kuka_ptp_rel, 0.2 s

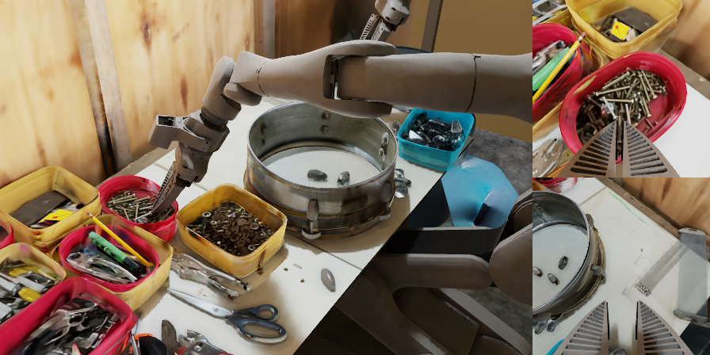R joints 47 -69 -130 -109 91 -61 13, 535 -263 216, 30 26 -92, 64 -77 0, 41. L joints -7 26 122 -56 -162 6 56, 737 305 58, 40 32 -86, 64 -77 1, 7. Camera 49 1015 881, 40 -68 -61, -86 -51 0

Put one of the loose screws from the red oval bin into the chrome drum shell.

R: GRIP(41.8)
L: PTP_REL {A1 0.17, A2 -0.01, A3 0.05, A4 0.27, A5 0.07, A6 0.13, A7 -0.27}
L: GRIP(0.6)
